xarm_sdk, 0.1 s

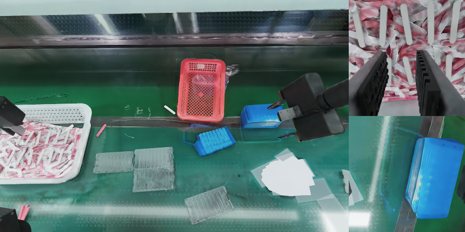R 524 -358 126, 21 27 -94, 93 22 28, 80. L 496 414 112, 1 -1 -100, -1 -100 1, 20. Camera 229 -85 619, 53 4 -84, 2 -100 -4
right.set_servo_cartesian([523.9, -358.2, 125.7, 163.6, -12.1, 106.9])
right.set_gripper_position(850)
left.set_servo_cartesian([496.2, 413.7, 112.4, 179.4, -0.8, -0.5])
left.set_gripper_position(217)

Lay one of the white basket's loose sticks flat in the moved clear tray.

right.set_servo_cartesian([516.1, -352.9, 118.3, 164.8, -12.8, 107.0])
left.set_servo_cartesian([518.0, 383.4, 63.2, 179.9, -0.5, 2.5])
left.set_gripper_position(203)
